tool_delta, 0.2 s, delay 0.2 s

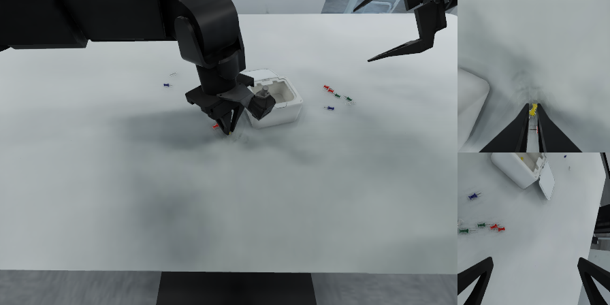R 282 177 388, -74 66 14, -46 -64 61, 99. L -4 273 222, 14 97 -18, -74 -2 -67, 9. Base. Camera 288, -1 86 51, 100 1 0

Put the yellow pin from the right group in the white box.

R500500500500500500501 L504499468501500502491 B500500500
